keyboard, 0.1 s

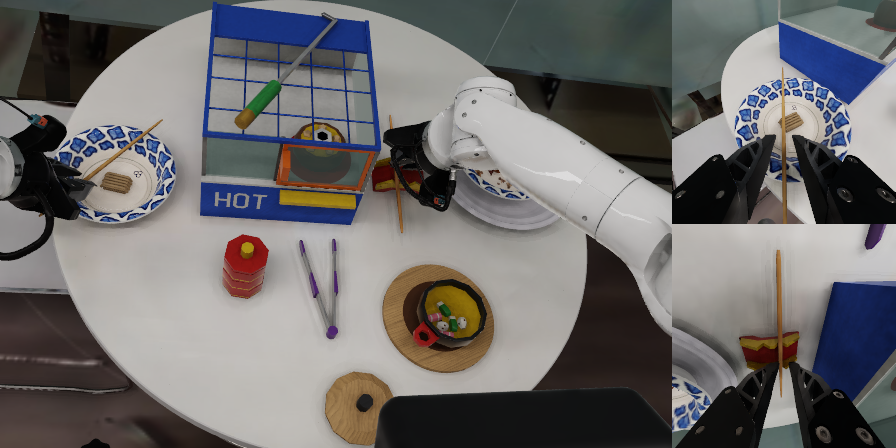R 259 801 627, -21 92 32, -98 -20 -4, 10. L -208 803 540, 41 71 58, 82 0 -58, 19. Camera 856, 16 83 53, 98 -19 0

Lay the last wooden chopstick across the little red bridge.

R> r2 x1 L> f1
